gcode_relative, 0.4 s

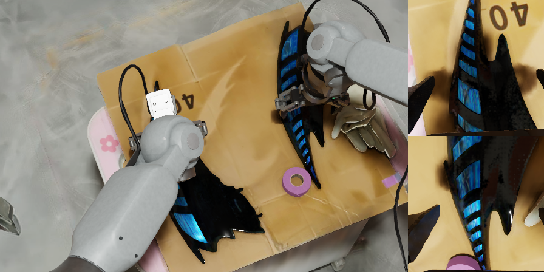R 599 -355 64, 7 -3 -100, -31 -95 1, 100. L 671 -75 62, 45 -11 -89, -18 -98 3, 100. Camera 104 86 1271, 40 -17 -90, -39 -92 0

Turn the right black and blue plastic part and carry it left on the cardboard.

T1 G91 G1 X0.4 Y1.0 Z-21.8 A0.0 B0.0 C0.0 S100.4
T2 G91 G1 X0.2 Y1.1 Z-22.7 A-0.2 B-0.4 C0.5 S99.8
